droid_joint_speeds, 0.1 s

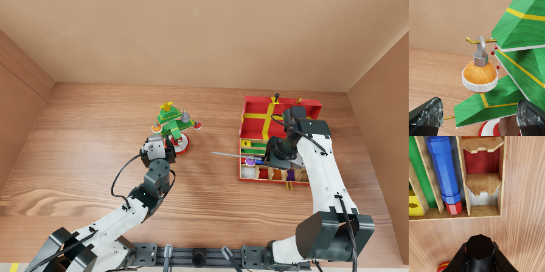R joints -1 98 87 -78 -11 95, 313 -233 166, 3 22 -98, -99 12 0, 17. L joints -32 78 27 37 -42 -11, 365 158 205, 97 20 -16, 21 -98 1, 54. Camera 54 -19 862, 45 2 -89, 3 -100 -1

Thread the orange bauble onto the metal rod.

[0.00, 0.00, 0.00, 0.00, 0.00, 0.00, 1.00, 0.01, 0.00, 0.00, 0.00, 0.00, 0.01, 0.42]
